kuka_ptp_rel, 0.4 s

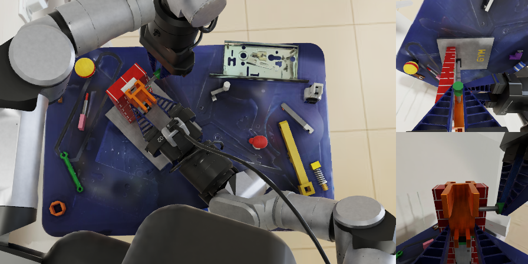R joints -54 -22 98 -80 88 42 53, 347 184 172, 48 88 1, 88 -48 -1, 38. L joints -94 37 -88 -57 104 91 78, 407 159 204, -23 13 -97, -48 -88 0, 16. Camera 138 -1 1166, 18 5 -98, 28 -96 0

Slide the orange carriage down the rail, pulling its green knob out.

R: PTP_REL {A1 0.56, A2 2.21, A3 1.54, A4 4.99, A5 2.82, A6 1.51, A7 4.03}
R: GRIP(0.0)
L: PTP_REL {A1 1.46, A2 -1.23, A3 -0.47, A4 1.49, A5 -0.68, A6 -1.41, A7 0.64}
L: GRIP(0.0)
